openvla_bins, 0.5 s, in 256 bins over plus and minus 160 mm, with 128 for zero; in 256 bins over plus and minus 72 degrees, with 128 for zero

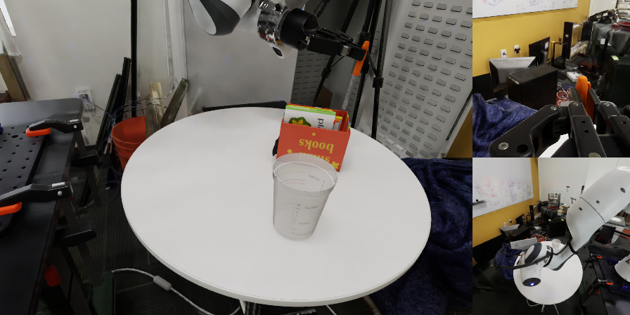R 237 -202 561, 74 51 -44, -65 37 -67, 12. Camera 352, 4 -83 -55

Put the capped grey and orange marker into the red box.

124 161 151 128 128 128 0
